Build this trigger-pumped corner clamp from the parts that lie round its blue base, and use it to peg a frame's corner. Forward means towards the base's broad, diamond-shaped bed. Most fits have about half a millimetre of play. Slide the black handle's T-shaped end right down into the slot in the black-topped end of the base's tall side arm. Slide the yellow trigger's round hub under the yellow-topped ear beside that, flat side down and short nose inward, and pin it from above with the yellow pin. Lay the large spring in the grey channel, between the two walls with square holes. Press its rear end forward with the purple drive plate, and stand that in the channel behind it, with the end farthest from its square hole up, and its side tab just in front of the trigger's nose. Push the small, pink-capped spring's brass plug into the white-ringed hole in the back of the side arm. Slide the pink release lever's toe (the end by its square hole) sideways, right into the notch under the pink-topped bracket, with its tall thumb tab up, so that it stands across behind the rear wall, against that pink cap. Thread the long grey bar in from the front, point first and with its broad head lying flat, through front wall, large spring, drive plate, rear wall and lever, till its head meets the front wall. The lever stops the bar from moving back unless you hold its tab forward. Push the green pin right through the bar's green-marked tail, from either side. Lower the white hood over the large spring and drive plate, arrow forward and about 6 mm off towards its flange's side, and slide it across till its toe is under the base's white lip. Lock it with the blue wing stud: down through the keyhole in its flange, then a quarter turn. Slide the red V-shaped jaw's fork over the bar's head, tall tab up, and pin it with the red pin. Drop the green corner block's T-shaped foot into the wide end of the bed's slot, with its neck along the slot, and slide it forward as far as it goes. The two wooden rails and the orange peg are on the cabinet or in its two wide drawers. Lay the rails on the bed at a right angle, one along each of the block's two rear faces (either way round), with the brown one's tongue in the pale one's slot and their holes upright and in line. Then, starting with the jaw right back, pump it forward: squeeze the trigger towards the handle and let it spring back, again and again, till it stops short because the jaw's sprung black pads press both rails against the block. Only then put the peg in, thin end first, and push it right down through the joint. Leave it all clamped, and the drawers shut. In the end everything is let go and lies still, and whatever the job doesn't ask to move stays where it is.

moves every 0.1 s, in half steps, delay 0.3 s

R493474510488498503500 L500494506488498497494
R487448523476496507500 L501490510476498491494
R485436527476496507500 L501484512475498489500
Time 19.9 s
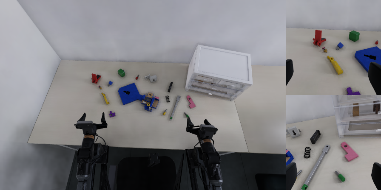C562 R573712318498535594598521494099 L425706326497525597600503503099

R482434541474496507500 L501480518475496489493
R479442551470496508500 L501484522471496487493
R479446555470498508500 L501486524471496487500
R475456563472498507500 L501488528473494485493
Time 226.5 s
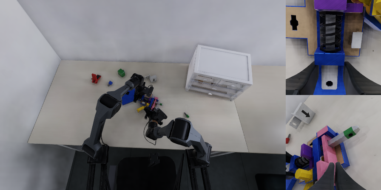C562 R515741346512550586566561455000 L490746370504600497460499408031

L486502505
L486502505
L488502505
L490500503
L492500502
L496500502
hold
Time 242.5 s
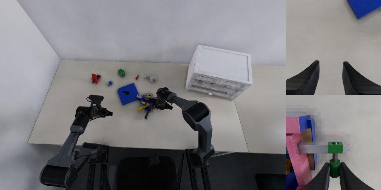C562 R524747348499600501592501460012 L434715331506593537599500484029

R507500514
R507500512
R504500508
R502500504
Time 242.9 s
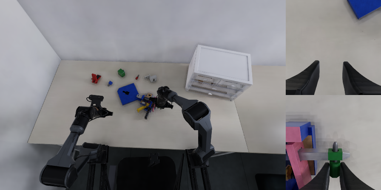C562 R525747350499600501592501460012 L434715331506593537599500484029

hold
R502502504
R502500504
hold
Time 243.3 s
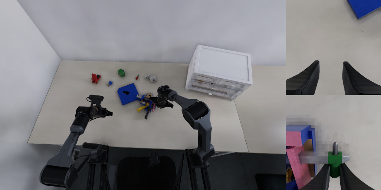C562 R525747351499600500592500461012 L434715331506593537599500484029

hold
hold
R500500500500500500514
R500498500
R500498500500500500506
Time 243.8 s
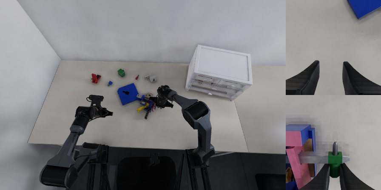C562 R525747351500600499592500461012 L434715331506593537599500484029

R498500494
R498500496
R498502496
R498500496
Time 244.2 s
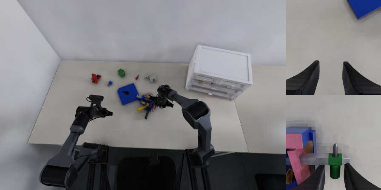C562 R525747351499600500592501461023 L434715331506593537599500484029

R498500496
R498502496
R498502496
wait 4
R500484498 L507496528498512500500
R500466498 L515490557494524500500
R500458500 L517486567496528500500
R493452510506496504500 L518486575498532496508
R485452521512492509500 L516490579498532494508
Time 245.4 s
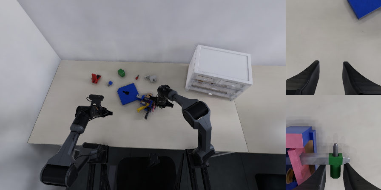C562 R525746351500600500592500461022 L435715333507593536598500482029

R483456525514492509500 L516492577498532494500
R476458533519488513500 L514498579500532494505
R468458542521488517500 L510504580500534494500
R464456548525486519500 L508506582502534494500
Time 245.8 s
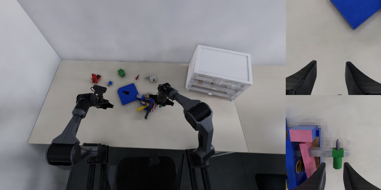C562 R524740352498600502593503463022 L437715346514594531594498466037

R465456552527486519500 L506510582504532494500
R467458554529486517500 L504514582506532492500
R469458554529486517500 L502518582506532492500
R480466541523490513500 L503508554504522492500
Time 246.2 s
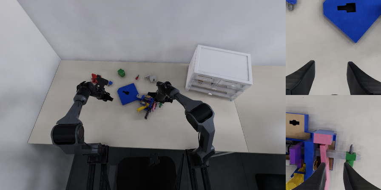C562 R520736357491599511595512470022 L437717359521594527586495450041

R480472541523490513500 L501512552506522492508
R478478547525488513500 L497518560508524492508
R477480553527484513500 L494524574510528492500
R484484539520490509500 L497514552508520494500
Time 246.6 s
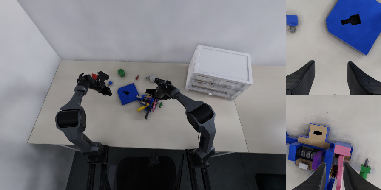C562 R516732363484596521596521480022 L436721371528592526578494438043

R486494541518488507511 L495516550510520494505
R484504545520486507511 L493522554512522491505
R483512551524484507506 L489532567514526491500
R488506541518490507500 L494520546510518492500
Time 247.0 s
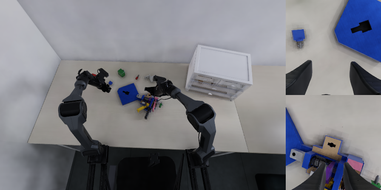C562 R513730369477592530596528489024 L435726381534591526570494429050

R492508540520490505508 L492522544512518493500
R496514544524488501508 L489526551516520491500
R499522550528486501500 L483536561518524491500
R500518538520492499500 L490522543514518493500
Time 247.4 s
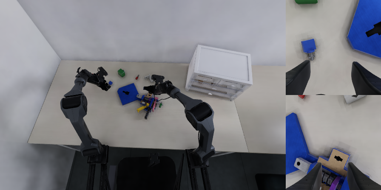C562 R510731375471589537595531499032 L432732390539588526562496422053

R506520546526490497508 L499504520508510494500
R509522558534488494508 L506488508504506496500
R517524567542486490511 L508484506504504496500
R524526571543490488508 L508484504
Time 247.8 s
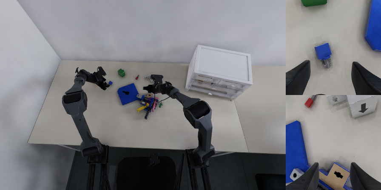C562 R509734381468583545595531511042 L428740398544585528554500416053

R521516549530494490500 L508486502
R524512545527496489508 L506488502
R526510541527496487508 L504490502
R528510541529498486500 L502492502
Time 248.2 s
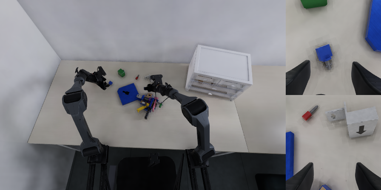C562 R511739390467575558594523523054 L429740398545585528553500415053

R523508529521500489500 L500494502
R523506525516502491508 L500496502
R523504523514502491508
R523504523516502491500
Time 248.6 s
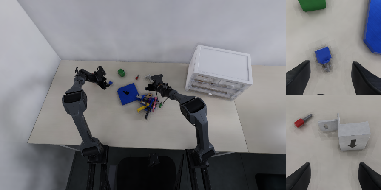C562 R513741395469568566595514530062 L430739398546584528553499415053

R525504521514502491500
R525504521514502491500
R525504519514502491500
R523504519512502491500
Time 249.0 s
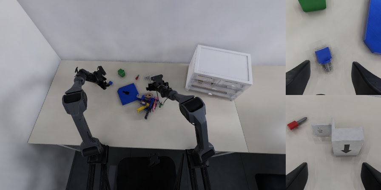C562 R515742398472565571595507531070 L430739399546584528553500415053

R519502513510504495500
R514502509506504498500
R512500507
R510500507
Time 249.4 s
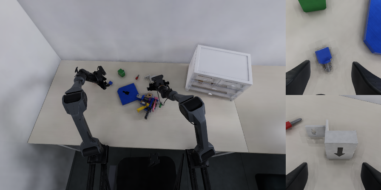C562 R517743400474562574595501532070 L430739399546584529553500415053

R510500507
R510500505
R508500506
R506500504
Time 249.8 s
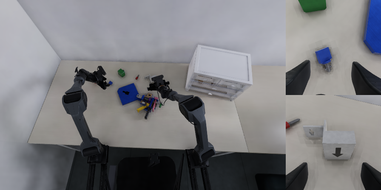C562 R518743400474561575595501532070 L430739399546584529553500415053

R504500502
hold
hold
hold
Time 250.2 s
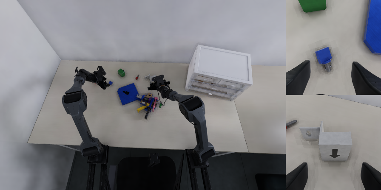C562 R519743401475561576595500531070 L430739399546584529553500415053

hold
R495510514
R491518524498498500500
R489516529
R489510527
R487508523
R487508521
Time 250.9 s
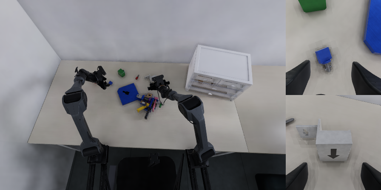C562 R519746403476561576595500530070 L430739399546584529553500415053

R491506514
R491504512
R491504514
R491506516
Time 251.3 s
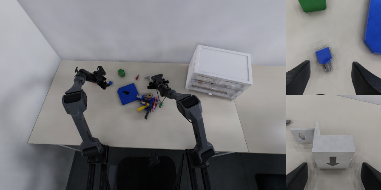C562 R518748406476561576595500531070 L430739399546584529553500415053

R491506514
R493502510
R492498506
R494496504
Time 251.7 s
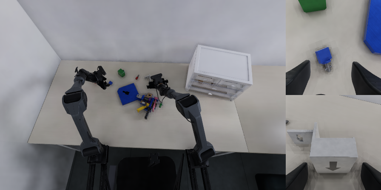C562 R517749408476561576595500531070 L430739399546584529553500415053

R494494504
R494496502
R494494502
R494496502
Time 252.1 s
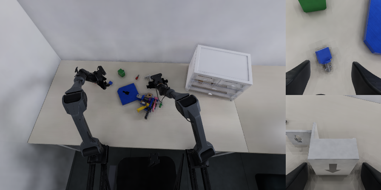C562 R517750409476561575595500531070 L430739399546584529553500415053

R496498500
hold
hold
R500500500500498500464
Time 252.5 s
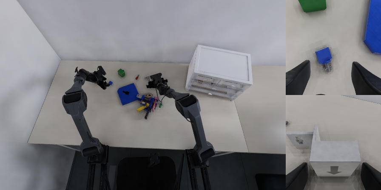C562 R516750409475561575595500531070 L430739399546584529553500415053

R500500500500500500464
R500500500500500500478
R500500500500500500489
R500500500500500500489
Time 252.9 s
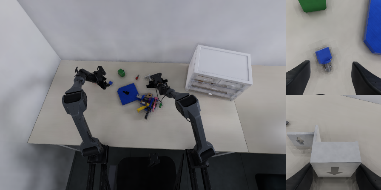C562 R516750409475561575595500532050 L430739399546584529553500415053

R500500500500500500489
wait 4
R500476500
R500454498
R498448492495506510490
R494444490493510520490
R491454484487516529490
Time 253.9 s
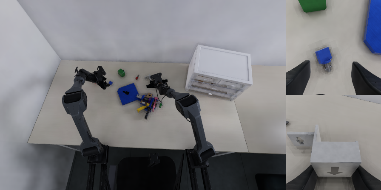C562 R516749409475562574595500532045 L430739399546584529553500415053

R489468477482518535490
R489478473478522537490
R488482471476524539490
R488482469476524539490
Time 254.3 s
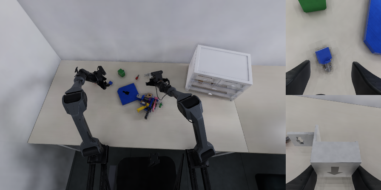C562 R515742408473563573596512526045 L430739399546584529553500415053

R486480467476524539490
R484478467476524537490
R484478467476524537490
R484478465474524535490
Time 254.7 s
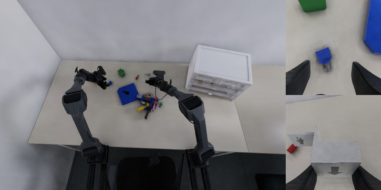C562 R514740405470566569594531511045 L430739399546584529553500415053

R484478465472524535490
R484478463472522533490
R484478463474522531490
R484480461474522531490
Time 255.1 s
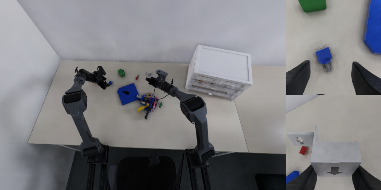C562 R512737400466569564584553489045 L430739399546584529553500415053

R486480461472524531490
R486480459472524531490
R486480459472524531490
R486480459471524529490
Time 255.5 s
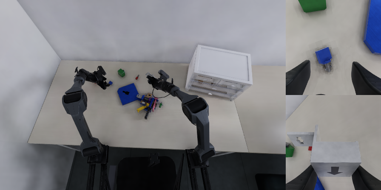C562 R510734395462571559570564468045 L430739399546584529553500415053

R486480459469524530490
R486480457469526530490
R486480457469526528490
R488482457469524528490
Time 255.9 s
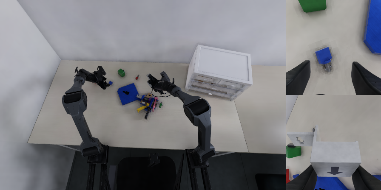C562 R508732390458573553552568448045 L430739399546584529553500415053

R488482455467524528490
R490482454467524526490
R488482453465526526490
R490480454465528526490
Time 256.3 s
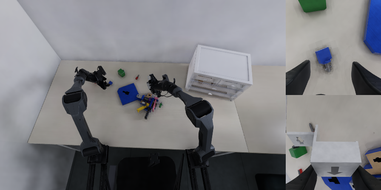C562 R506729384454575548532564430045 L430739399546584529553500415053

R490482454465528524490
R490484454465526522490
R488488457465526522490
R486492459465526522490
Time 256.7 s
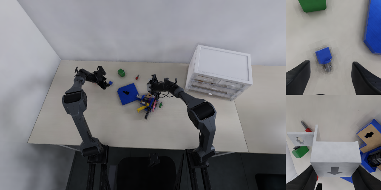C562 R505726379451576542510553416045 L430739399546584529553500415053

R486494463463526520490
R484498465461526520490
R482498467461526520490
R479496473463528520490
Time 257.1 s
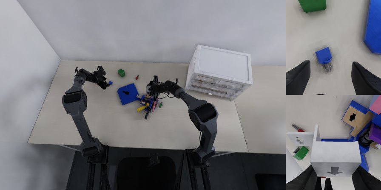C562 R504724374449577537493539408045 L430739399546584529553500415053

R477496477463528518490
R481502481471520514490
R485510485478514509490
R489518487486508505490
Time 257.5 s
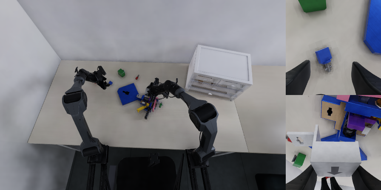C562 R502724370446579529472515405045 L430739399546584529553500415053

R491520488488506505490
R491522488488506505490
R493518488490504503490
R495514488492502500490
